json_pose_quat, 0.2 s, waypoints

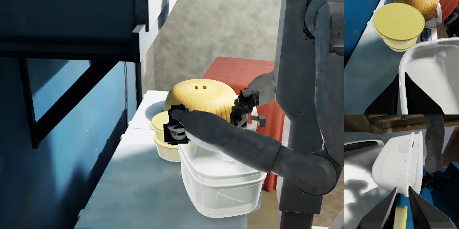R 269 -14 146, 19 95 -24, 5 23 97, 27. L 460 150 178, 7 -67 -74, -98 -18 7, 13. Camera 266 1472 916, 15 -89 -43, -99 -16 0
{"right": {"position": [0.269, -0.014, 0.146], "rotation": [0.060, 0.077, 0.783, 0.615], "gripper": 0.027}, "left": {"position": [0.460, 0.150, 0.178], "rotation": [0.257, 0.726, -0.585, 0.256], "gripper": 0.013}}

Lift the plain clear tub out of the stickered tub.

{"right": {"position": [0.270, -0.012, 0.146], "rotation": [0.062, 0.079, 0.784, 0.612], "gripper": 0.026}, "left": {"position": [0.460, 0.153, 0.178], "rotation": [0.254, 0.725, -0.589, 0.251], "gripper": 0.000}}
